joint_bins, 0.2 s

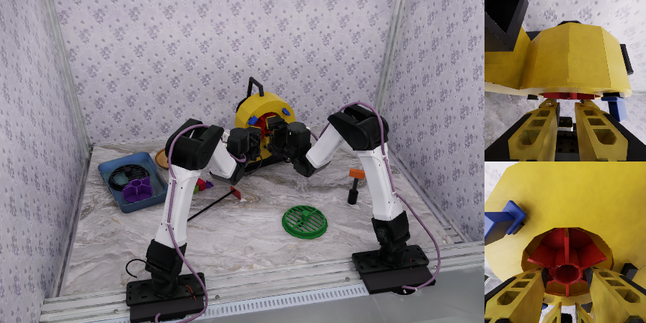R joints 30 118 55 63 13 90, 495 -63 172, 96 29 0, 0 0 -100, 49. L joints -39 119 59 57 -8 -91, 462 -19 171, 87 -49 -5, 4 -2 100, 20. Camera -735 226 941, 80 -13 -58, -16 -99 0

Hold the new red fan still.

128 128 128 128 128 128 24 128 132 134 126 128 128 52
